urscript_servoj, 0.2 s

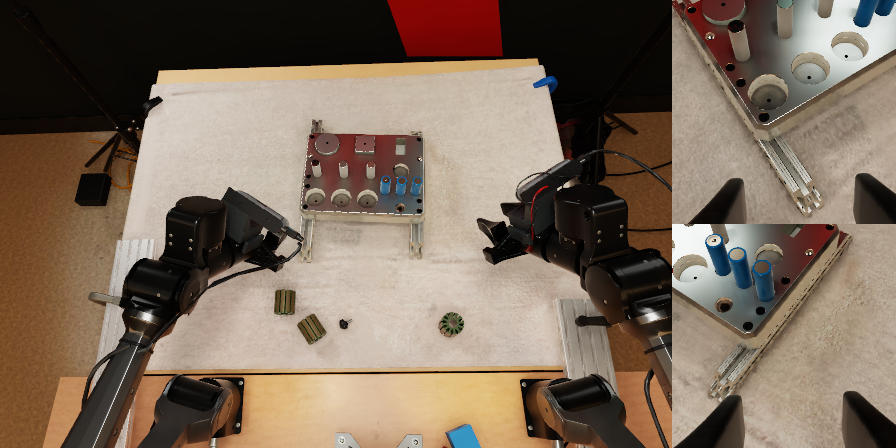R joints 14 50 -44 45 -13 -20, 267 -184 209, 60 38 -70, 53 -85 -1, 41. L joints -16 52 -41 43 13 9, 264 175 203, 57 -40 -72, -57 -82 0, 45. Camera -5 25 870, 38 6 -92, 0 -100 -6
servoj([0.2437, 0.8676, -0.7598, 0.7767, -0.2334, -0.3513]) # right
rq_move(150) # right
servoj([-0.2753, 0.9163, -0.7188, 0.7523, 0.2287, 0.1534]) # left
rq_move(141) # left

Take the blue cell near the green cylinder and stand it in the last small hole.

rq_move(147) # right
servoj([-0.2679, 0.9052, -0.7186, 0.7524, 0.2313, 0.1566]) # left
rq_move(140) # left
